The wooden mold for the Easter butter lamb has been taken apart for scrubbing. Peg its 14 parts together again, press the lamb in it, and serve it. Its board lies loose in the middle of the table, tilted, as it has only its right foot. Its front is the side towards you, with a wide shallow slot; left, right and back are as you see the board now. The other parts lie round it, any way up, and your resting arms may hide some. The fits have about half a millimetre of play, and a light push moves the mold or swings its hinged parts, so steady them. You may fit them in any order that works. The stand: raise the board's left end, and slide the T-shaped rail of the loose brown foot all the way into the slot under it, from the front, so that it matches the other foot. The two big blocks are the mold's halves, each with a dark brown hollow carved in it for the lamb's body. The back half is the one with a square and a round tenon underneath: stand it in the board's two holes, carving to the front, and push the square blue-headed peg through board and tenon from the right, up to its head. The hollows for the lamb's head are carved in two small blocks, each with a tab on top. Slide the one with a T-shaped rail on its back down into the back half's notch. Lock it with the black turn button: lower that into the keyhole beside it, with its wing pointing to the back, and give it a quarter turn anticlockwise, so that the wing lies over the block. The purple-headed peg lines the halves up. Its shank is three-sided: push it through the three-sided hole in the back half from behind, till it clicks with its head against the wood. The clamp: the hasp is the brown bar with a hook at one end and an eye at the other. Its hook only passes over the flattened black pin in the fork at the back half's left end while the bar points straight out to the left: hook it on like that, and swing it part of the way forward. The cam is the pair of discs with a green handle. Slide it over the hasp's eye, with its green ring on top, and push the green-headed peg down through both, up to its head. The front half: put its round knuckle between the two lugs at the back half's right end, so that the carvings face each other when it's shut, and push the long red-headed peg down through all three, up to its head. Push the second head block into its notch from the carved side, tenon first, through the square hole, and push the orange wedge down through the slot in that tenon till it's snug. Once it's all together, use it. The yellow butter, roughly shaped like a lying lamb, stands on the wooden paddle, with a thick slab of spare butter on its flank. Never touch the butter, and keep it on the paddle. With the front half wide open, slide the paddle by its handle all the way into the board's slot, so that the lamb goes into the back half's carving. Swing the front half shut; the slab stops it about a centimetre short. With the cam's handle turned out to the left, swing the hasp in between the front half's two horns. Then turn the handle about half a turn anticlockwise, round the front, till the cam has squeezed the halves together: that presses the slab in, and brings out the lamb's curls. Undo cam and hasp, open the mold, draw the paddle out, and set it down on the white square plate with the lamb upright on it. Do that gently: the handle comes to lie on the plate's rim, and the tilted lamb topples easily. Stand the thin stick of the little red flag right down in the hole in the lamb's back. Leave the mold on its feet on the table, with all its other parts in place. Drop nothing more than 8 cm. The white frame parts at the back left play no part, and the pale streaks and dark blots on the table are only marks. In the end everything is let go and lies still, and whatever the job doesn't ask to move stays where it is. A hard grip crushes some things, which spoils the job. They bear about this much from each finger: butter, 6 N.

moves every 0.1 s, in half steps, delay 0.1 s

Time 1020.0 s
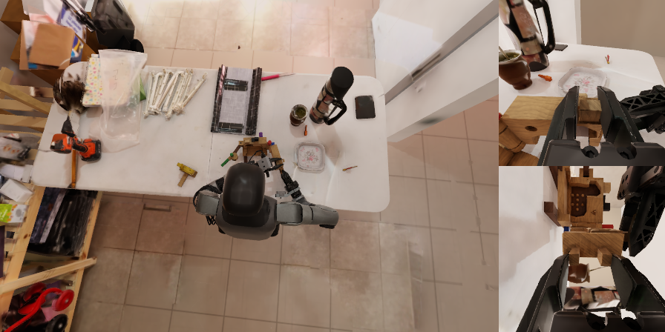C578 R538745300452496588500400496043e574703247 L538729307595514528528506404020e453728271

R492500496 L508500504
R490500498 L508500504
R487500497 L509500505
R500500500500500500490 L500500500
L500500500
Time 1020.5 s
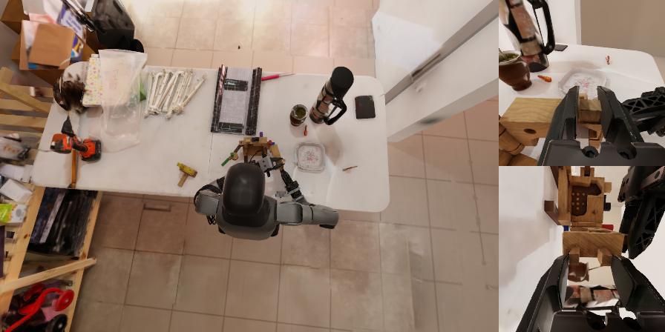C578 R538745300453497588498400495043e574703247 L539729307595514528528506404020e454728271

hold
hold
hold
L500500500500500500514
L500500500500500500513
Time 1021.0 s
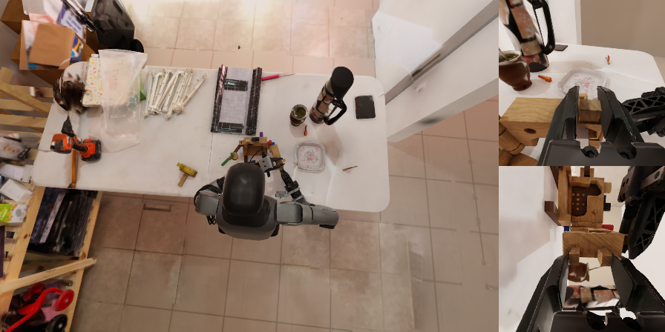C578 R538745300453497588498400495043e574703247 L539729307595514528528506404020e454728271

L500498500500500500510
hold
hold
hold
hold
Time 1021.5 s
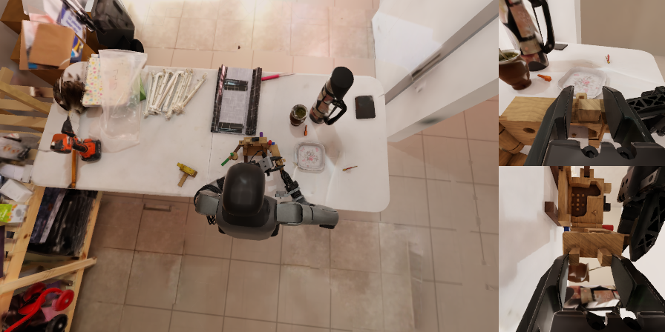C578 R538745300453497588499400496043e574703247 L539729307595515528528506404032e454728271

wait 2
L479496494
L460494489
L449492485
L450486489
L468488495
L486490501
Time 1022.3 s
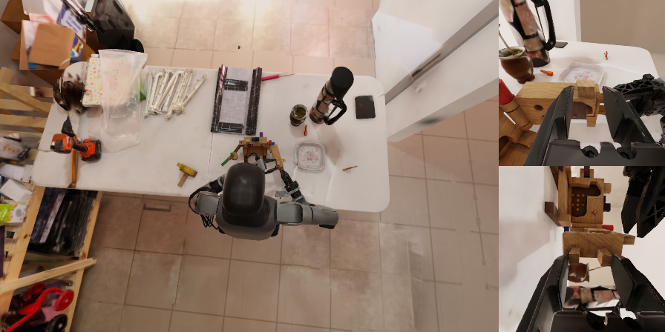C578 R538745300453497588499400496043e574703247 L530729304595516528527507404032e447727268

L497494505
L497498505
L497498505
L497500505
L497500503
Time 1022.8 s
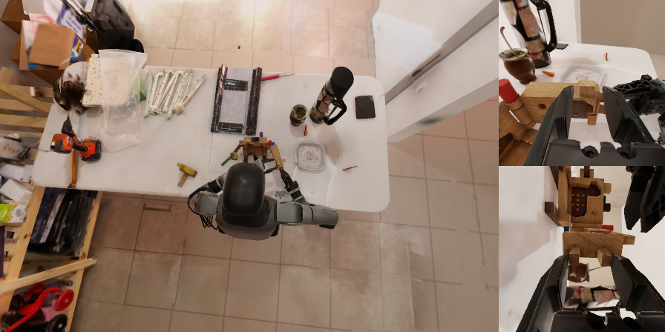C578 R538745300453497588499400496043e574703247 L529728304595515528528507404032e446726267

hold
hold
hold
R501500502500500500514
R501500502500500500513
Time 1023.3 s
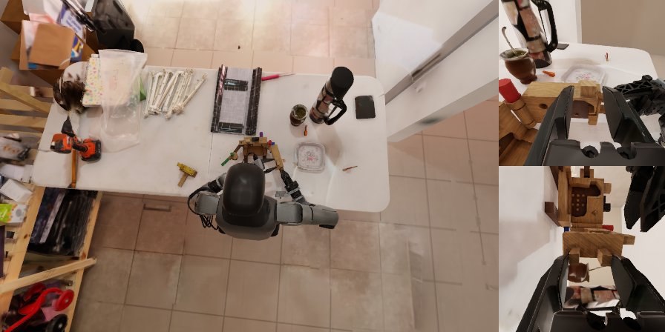C578 R537745300453497588499400495045e574703247 L529728305595515529528507404032e446726267

R503502500499502498509
hold
hold
hold
hold
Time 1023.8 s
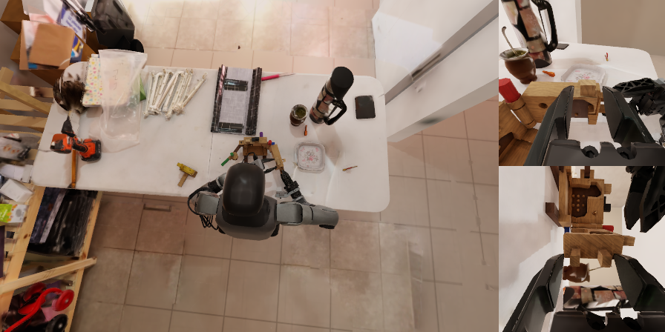C578 R537745299453497588499400496055e574702246 L529728304595515529528507404032e446726267

hold
R512500480
R523500458
R551492477504510499479
R573484508506522498479
R592468554509536498489
R602458582508546501500
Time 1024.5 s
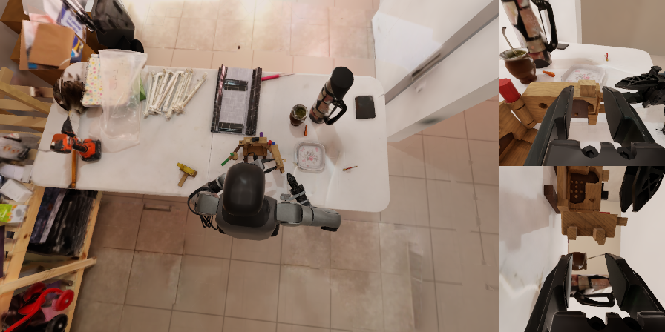C578 R547743297460496592496400494035e575700245 L529728304595515529528507404032e446726267

R606450596509552508500
R608446598510556515500
R608448595506560526500
R608450592502564537500e500502513
R592470582496560549500e496510511
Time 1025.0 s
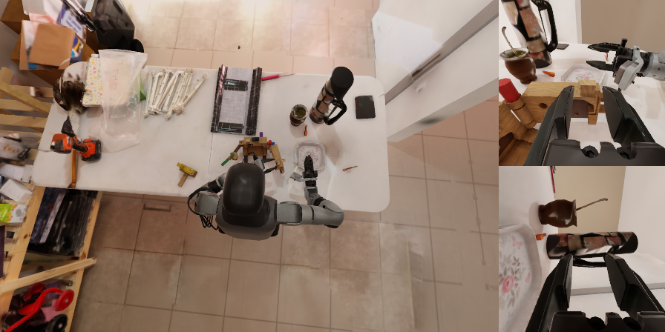C578 R567734316495490599500400490035e577697248 L529728304595515529528507404032e446726267

R578482574495556558500
R554502564490546564500
R538512557489540568500
R520518553490532573500
R510518554491530574500
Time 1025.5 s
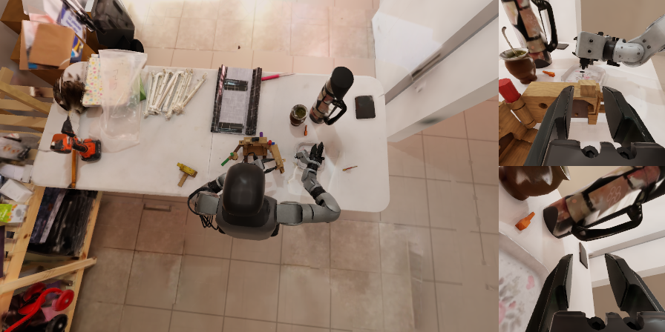C578 R582735332537511592545411492035e575701253 L529728304595515529528507404032e446726267

R502514553493526578500
R498510551493524578500
R492508548497520579500e481520531
R489506547497518579500e480520532
R485516538495514579500
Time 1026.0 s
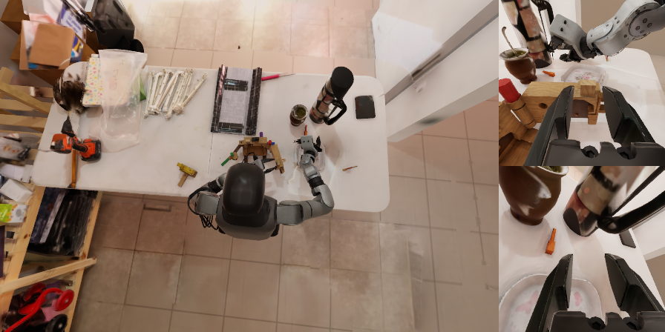C578 R579741341537539584583445489035e572704260 L529728304595515529528507404032e446726267

R481524531490512577500
R475546510486508565500
R471556495482504554500
R482534497490502532500
R492504506497502515500
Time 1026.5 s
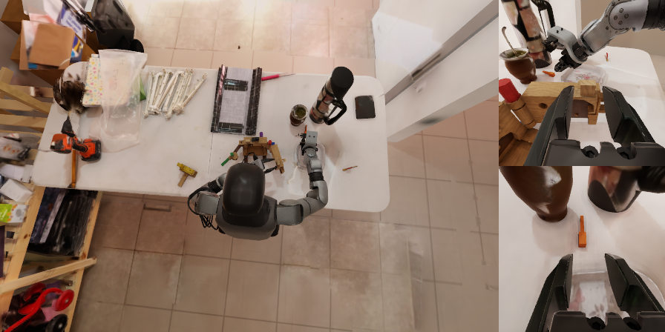C578 R573753343515565574599494485035e568708265 L529728304595515529528507404032e446726267

R500486513504502505500
R499482514505500503500
R501482514507500502500
R501482514506502501500
R503486510
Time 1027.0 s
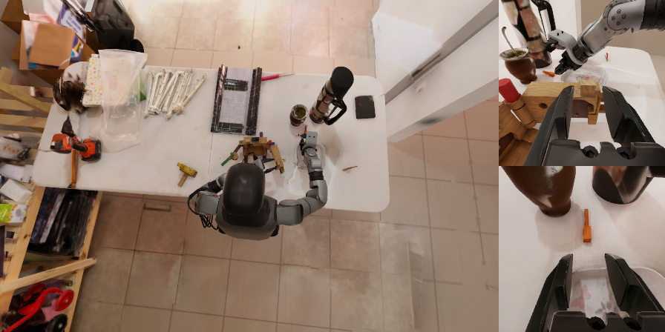C578 R572754343512567573599498486035e568708266 L529728304595515529528507404032e446726267

R501490507
R500496503
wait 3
R494498502496502488500
R489496506488504476500
R479496506477506459500
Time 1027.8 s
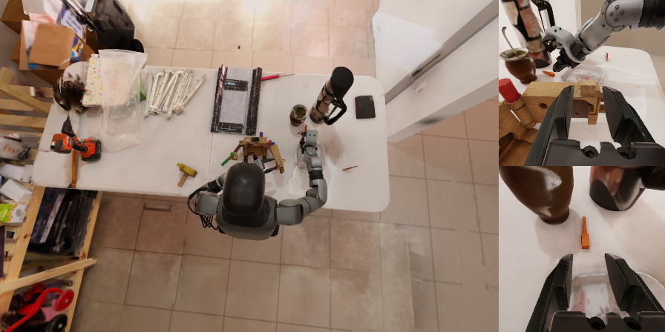C578 R572751345516566573598494483035e566707268 L529728304595515529528507404032e446726267

R477500503470508447500
R480502501467508440500
R486502499465510438500
R498504494470510447500
R502504493475508456500
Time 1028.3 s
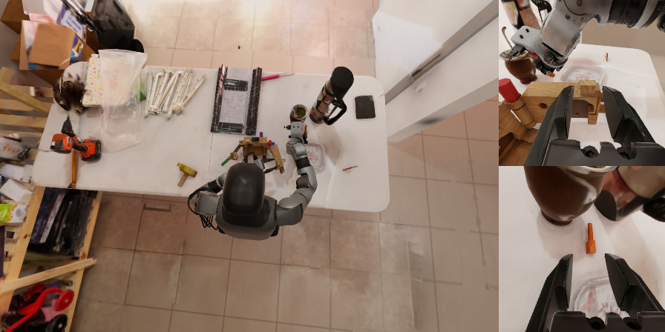C578 R565749349544567559589457482035e558707280 L529728304595515529528507404032e446726267

R509504492485506471500
R508504494493502485500
R509502495498500491500
hold
hold
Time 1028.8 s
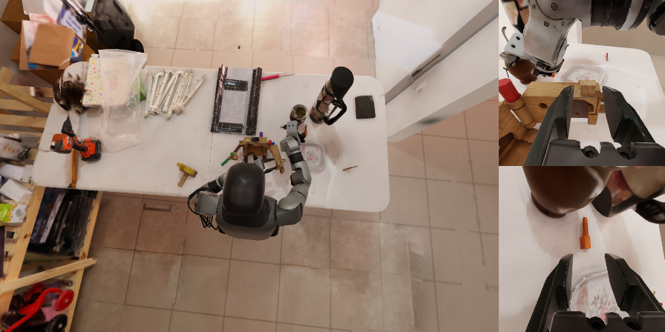C578 R566750348555565552581444483035e553706284 L529728304595515529528507404032e446726267

hold
hold
hold
hold
hold
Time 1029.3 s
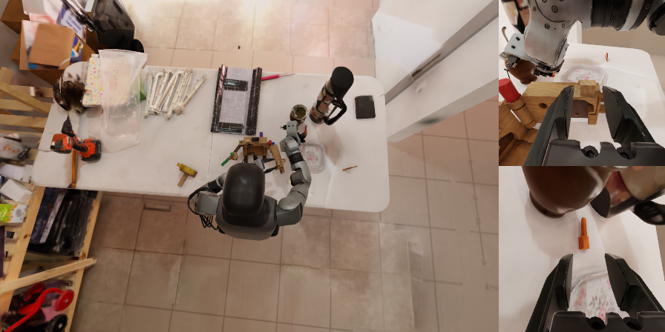C578 R566749348556564552580442484035e552706284 L529728304595515529528507404032e446726267

R509516492500500523500
R520532486501500543500
R523526487509494568500
R517512492515490578500
R507484497521486570500
R497468503523486564500
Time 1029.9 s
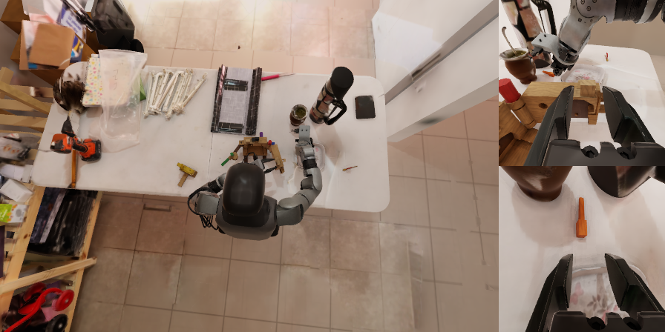C578 R573755343529578555596474485035e563705277 L529728304595515529528507404032e446726267

R491470508519490539500
R492480509511496520500
R492490506505500509500
R500492503502502506500
R500492503
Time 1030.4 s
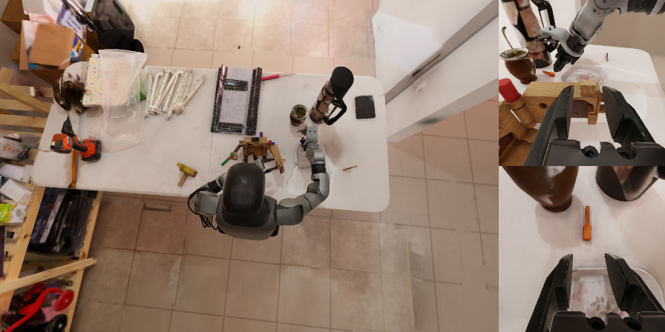C578 R572752343510578562599495490035e568703272 L529728304595515529528507404032e446726267

R500494503
R501496502
hold
hold
hold
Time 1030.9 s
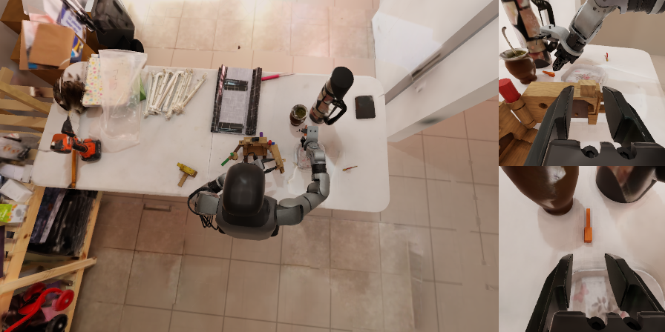C578 R572751344509577563599497489035e568703272 L529728304595515529528507404032e446726267

hold
R504514512500500497500
R506528523
R509540534
R511546532
R512540524498498494500
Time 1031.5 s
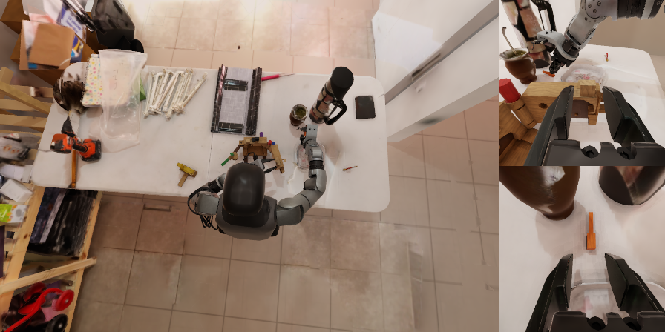C578 R572755349508577564599499488035e564703277 L529728304595515529528507404032e446726267

R514532517498498494500
R512520508498498494500
R507512502498498494500
R503506500499498493500
R495500504501496494500
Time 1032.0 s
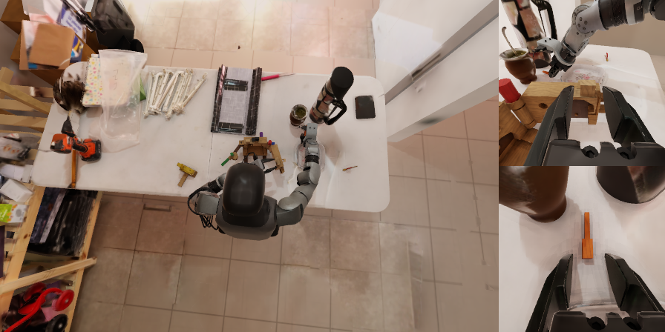C578 R574760351509577563599498487035e558702283 L529728304595515529528507404032e446726267

R495500504500496497465
R497500503500496497465
R500502500499498496481
R497500503500498497489
R496500501500498500489
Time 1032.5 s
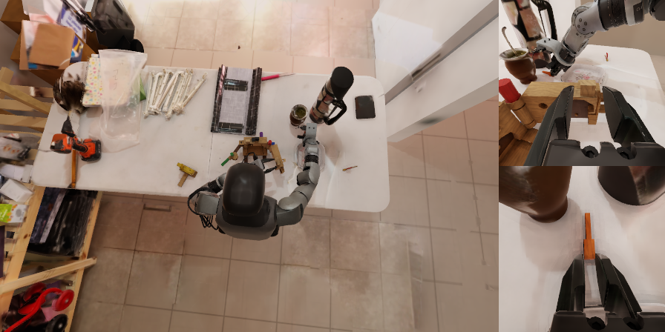C578 R574760352510577563599497488011e558702283 L529728304595515529528507404032e446726267

R497500500500498500489
hold
hold
R503502497
hold
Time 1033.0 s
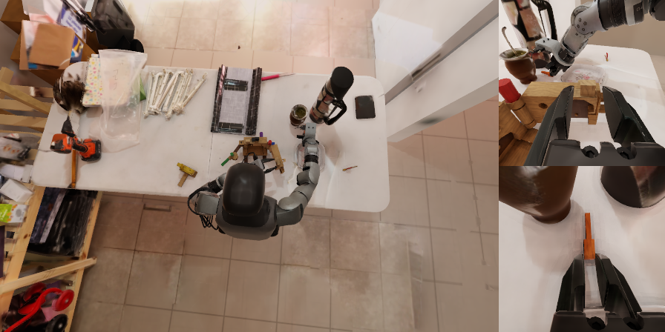C578 R573760352510577563599496489011e558703283 L529728304595515529528507404032e445726267

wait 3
L482480522503500497500
L466460543506500498500
L432440563506504498500
L409434569502510499500
L397428576502508499500
L399420582505506496500
